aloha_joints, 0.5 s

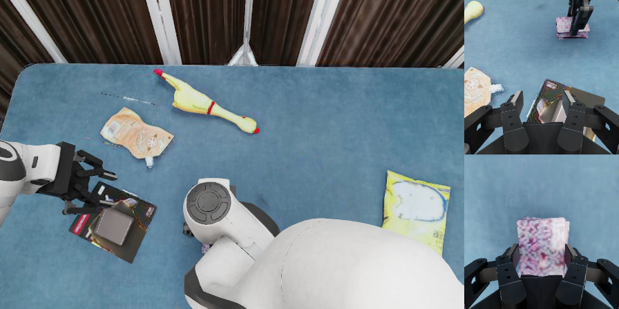R joints 14 16 22 -146 -17 161 5, 349 30 39, 0 0 -100, 3 -100 0, 56. L joints -9 5 27 -143 -48 125 97, 424 272 133, 2 -60 -80, -100 -4 0, 52. Camera 232 -8 874, 36 1 -93, 4 -100 1
[-0.155, 0.090, 0.466, -2.492, -0.832, 2.175, 1.690, 0.61, 0.240, 0.287, 0.383, -2.552, -0.300, 2.806, 0.079, 0.66]

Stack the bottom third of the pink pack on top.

[-0.155, 0.090, 0.466, -2.492, -0.832, 2.175, 1.690, 0.61, 0.244, 0.274, 0.375, -2.575, -0.318, 2.816, 0.090, 0.19]
